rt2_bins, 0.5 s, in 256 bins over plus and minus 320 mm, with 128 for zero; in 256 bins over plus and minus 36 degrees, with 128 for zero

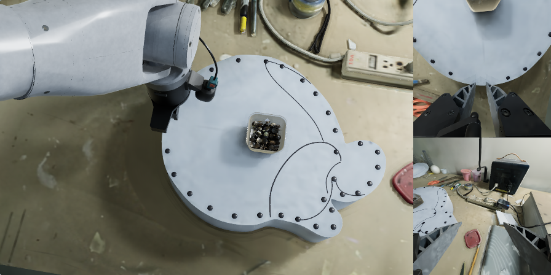R 354 -414 210, 77 27 -58, 35 -94 4, 82. L 394 115 133, 0 0 -100, -100 5 0, 20. Camera 118 4 852, 31 5 -95, 16 -99 0

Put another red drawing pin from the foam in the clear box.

0 128 128 128 128 128 128 1 134 132 125 91 133 114 193
